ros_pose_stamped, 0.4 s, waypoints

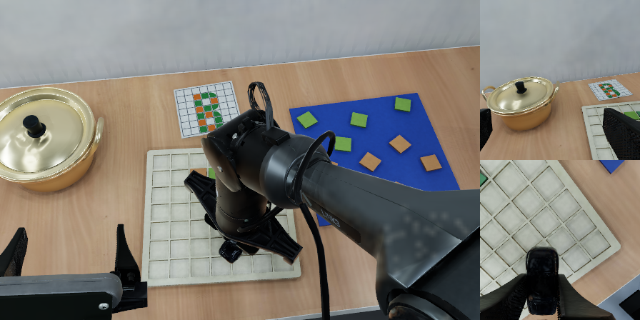R 205 -33 62, 1 1 -100, -70 -71 -1, 29. L 182 155 166, 98 0 -22, -3 -99 -14, 99. Camera -31 -5 655, 51 -6 -86, -11 -99 0
right_pose: {position: {x: 0.2052, y: -0.0333, z: 0.0622}, orientation: {x: -0.925, y: 0.380, z: -0.003, w: 0.005}}
right_gripper: {position: 0.0289}
left_pose: {position: {x: 0.1821, y: 0.1551, z: 0.1659}, orientation: {x: -0.779, y: 0.053, z: -0.623, w: 0.045}}
left_gripper: {position: 0.0994}

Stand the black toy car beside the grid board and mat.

right_pose: {position: {x: 0.1855, y: -0.1590, z: 0.0635}, orientation: {x: -0.924, y: 0.381, z: 0.002, w: 0.003}}
right_gripper: {position: 0.0186}
left_pose: {position: {x: 0.1821, y: 0.1551, z: 0.1660}, orientation: {x: -0.779, y: 0.053, z: -0.623, w: 0.045}}
